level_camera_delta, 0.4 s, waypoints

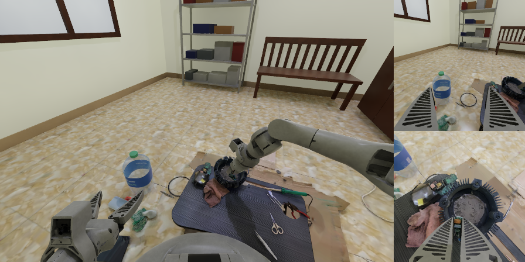R 178 625 568, -18 90 39, 88 -3 47, 17. L -230 433 302, 0 34 94, 100 -3 1, 119. Base. Camera 727, 0 55 84, 100 -1 0

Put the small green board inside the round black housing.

R505504541505500501495 L500500500 B500500500
